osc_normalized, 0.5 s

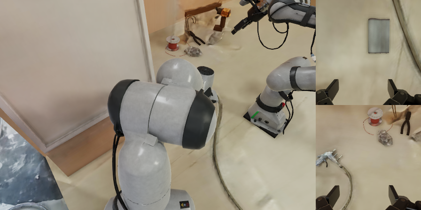R 345 -498 399, 48 0 -88, -2 -100 -1, 90. L 211 -35 114, 1 -2 -100, -99 -10 0, 90. Camera -89 489 945, 47 -42 -78, -67 -74 0

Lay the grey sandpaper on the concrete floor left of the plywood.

[0.000, 0.000, 0.000, 0.000, 0.000, 0.000, -1.00, -0.071, -0.279, -0.196, 0.007, 0.017, -0.027, -1.00]
